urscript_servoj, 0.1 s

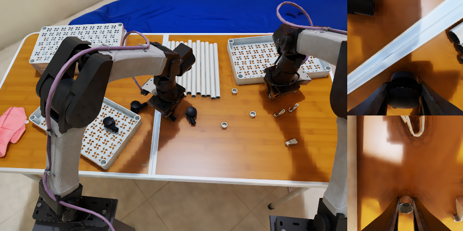R joints 9 130 95 -55 0 74, 422 -245 16, 0 0 -100, -91 -42 0, 17. L joints -33 123 85 -52 0 -91, 331 94 22, 0 0 -100, 85 -53 0, 38. Camera -73 2 704, 49 9 -87, 10 -99 -5
servoj([0.1487, 2.2660, 1.6645, -0.9630, -0.0035, 1.2874]) # right
rq_move(208) # right
servoj([-0.5812, 2.1466, 1.4864, -0.9055, 0.0013, -1.5870]) # left
rq_move(148) # left

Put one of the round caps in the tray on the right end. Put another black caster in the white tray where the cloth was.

servoj([0.1411, 2.2465, 1.7600, -1.0647, -0.0057, 1.2560]) # right
rq_move(255) # right
servoj([-0.5806, 2.1352, 1.4977, -0.9253, 0.0013, -1.5861]) # left
rq_move(255) # left
